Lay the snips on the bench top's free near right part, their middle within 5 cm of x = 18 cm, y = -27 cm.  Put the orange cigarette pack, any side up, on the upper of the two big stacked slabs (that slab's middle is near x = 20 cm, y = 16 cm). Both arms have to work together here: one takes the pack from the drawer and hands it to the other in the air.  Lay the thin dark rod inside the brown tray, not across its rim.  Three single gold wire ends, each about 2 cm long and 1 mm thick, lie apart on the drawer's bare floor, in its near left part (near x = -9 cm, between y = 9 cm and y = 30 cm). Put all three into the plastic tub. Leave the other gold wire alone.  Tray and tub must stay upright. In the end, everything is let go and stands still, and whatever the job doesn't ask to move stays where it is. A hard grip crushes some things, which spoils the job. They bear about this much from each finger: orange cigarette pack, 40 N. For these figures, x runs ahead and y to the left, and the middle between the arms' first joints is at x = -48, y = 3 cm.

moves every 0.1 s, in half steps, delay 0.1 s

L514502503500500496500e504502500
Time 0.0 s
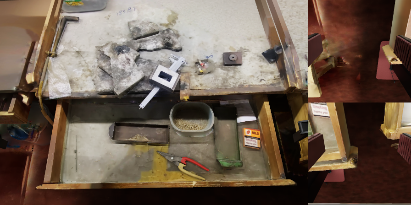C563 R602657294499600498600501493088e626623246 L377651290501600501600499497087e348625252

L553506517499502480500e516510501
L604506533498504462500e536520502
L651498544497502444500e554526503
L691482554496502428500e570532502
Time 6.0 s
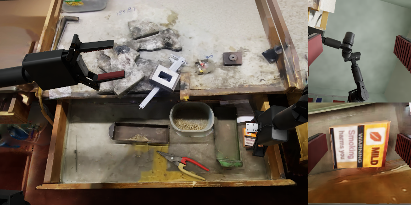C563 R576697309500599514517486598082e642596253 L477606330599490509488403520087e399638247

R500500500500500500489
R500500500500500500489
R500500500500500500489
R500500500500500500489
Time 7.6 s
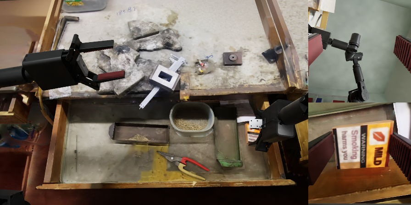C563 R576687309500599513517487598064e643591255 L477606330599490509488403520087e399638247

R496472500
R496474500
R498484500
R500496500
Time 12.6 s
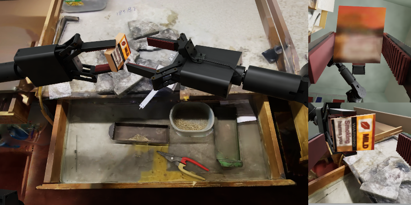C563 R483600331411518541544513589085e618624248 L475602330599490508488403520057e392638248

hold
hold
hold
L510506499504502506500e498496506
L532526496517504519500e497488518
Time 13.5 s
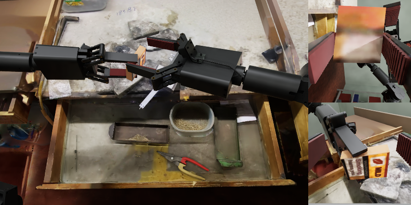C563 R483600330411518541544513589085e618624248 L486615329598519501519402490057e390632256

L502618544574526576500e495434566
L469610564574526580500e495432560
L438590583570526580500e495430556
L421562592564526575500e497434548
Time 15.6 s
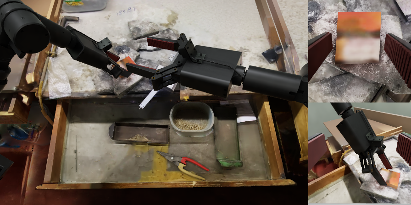C563 R483600330411518541544513589085e618624248 L467652357541587528558499418069e387610275

L489480491
L491478488
L491478486
L491480486
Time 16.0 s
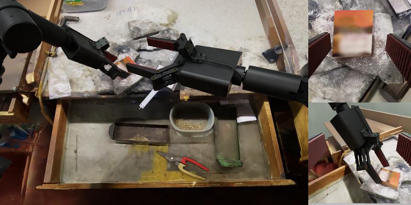C563 R483600330411518541544513589085e618624248 L466648354541587528557499418070e387610275

L493480484
L493480482
L493482482
L495490490
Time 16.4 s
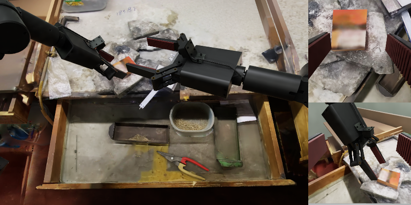C563 R483600330411518541544513589085e618624248 L465643351541587528557499418070e385610275

hold
hold
hold
R490516493498498496500e496500502
R464560466489492487500e485496511
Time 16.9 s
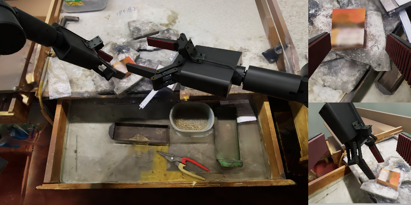C563 R483601330411519541544513589085e617624248 L464643350541587528557499418070e385610275

R440618431477484473500e469488522
R431668398470476458500e456480532
R443702371467474444500e444472541
R479720359468478430500e436464543
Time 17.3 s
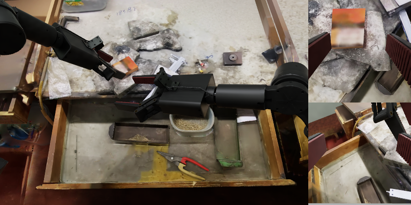C563 R472629314415546524537520591085e611621253 L464643350541587528557499418070e385610275

R527716370476482421500e434456544
R579698396486488417500e434450544
R621664432493496414500e438448539
R643618468504500420500e444450533
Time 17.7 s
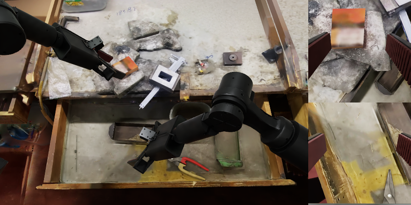C563 R481673289454589505539515591085e598613261 L464643350541587528557499418070e385610275

R638572499511504433500e455454526
R611538514513504449500e467464518
R569514516510502469500e479478511
R526502507505500488500e492490504
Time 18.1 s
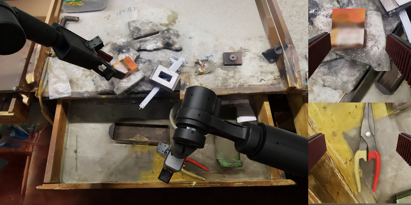C563 R507688288496599511544491590085e590605266 L464643350541587528557499418070e385610275

R504500502
hold
hold
hold
R500502500500500500491 L493500490500496500491
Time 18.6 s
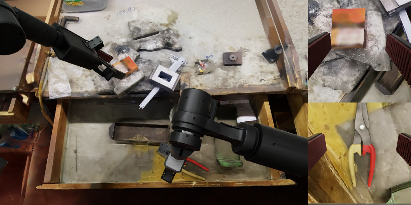C563 R509688288500599513543488589085e588603266 L464643350541587528557499418070e385610275

R500504502500500500491 L487502479498490502491
R500502500500500500482 L491502486498494502482
R504512502500500500482 L491502486498494502482
R504520504500500502482 L487504479496490502482
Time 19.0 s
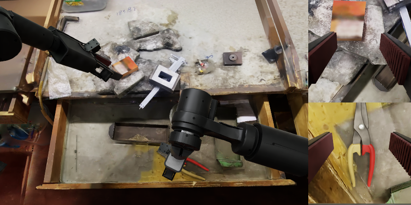C563 R509689289500599513544488589066e588604266 L462643347539587529562498421052e384612274

R504516502500500500482 L491504484498496502482
R504518502498500500490 L491504486498496502482
R502524504498500500495 L487506481498490502482
R502518502 L491504486498494502490
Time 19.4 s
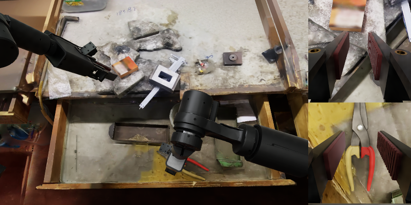C563 R510692290499599513544489589042e589605266 L459643344536589529566498425021e383613273

R500518502 L491506484498494502500
R500524504 L487506481498490502500
R502518502 L491506484
R502510500 L491506484498494502500
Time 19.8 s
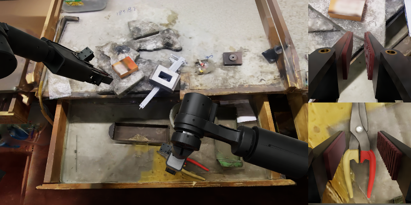C563 R510696290500599513544489589042e589606265 L457644341533589530571498429015e383615271

R500510500 L487508481496490502500
R500508500 L491506486498494502500
L491508484498494502500
L487510481496492502500
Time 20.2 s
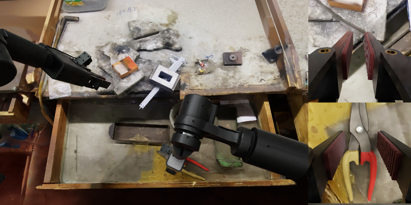C563 R510698290500599512544489589042e589607265 L454646338530590530575497434015e383616270

L491508484
R500500500500500500491 L491508486498494502500
R500500500500500500491 L489510481498490502500
R500500500500500500482 L491510484498494502500
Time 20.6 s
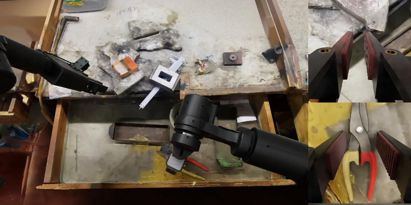C563 R510698290500599512544489589036e589607265 L452647334527591530578497438015e383618269

R500500500500500500482 L491510486498496502500
R500500500500500500482 L489510485498492502500
R500500500500500500482 L491510484498492502500
R500500500500504500483 L495506490
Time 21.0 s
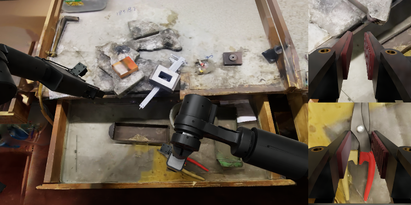C563 R510698291500599513541488590026e589607265 L450649331524592530582497442015e383620267

R498492498500504502484 L496506492
R500486496500502502491 L494506492498496502500
R500486496500500500491 L496506492
R498486496500502500491 L498506492500498500500
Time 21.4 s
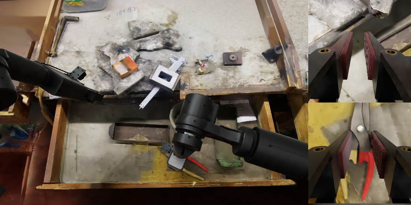C563 R510697292500599514542487590025e590606265 L449651329523593530583498444015e383621266

R498486496 L496506492500496500500
R498488496 L496506492
R498490496 L498504494
R498492496 L498504496498498500500
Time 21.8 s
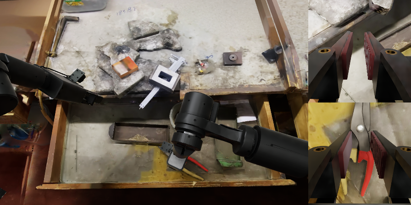C563 R511694292500599515543487589024e590605265 L448652328522593530584498446015e382622265

R498492496 L496504496
R498492496 L498502496500498502500
R498492496 L498502496
R498492496 L500502496
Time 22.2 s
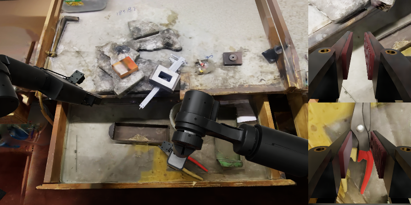C563 R511693292500599515543487589024e590605266 L447652327521593530585498447015e382622265

R498494496 L498502496498498500500
R498494496 L498504496
R498494498
R498494498 L498502498
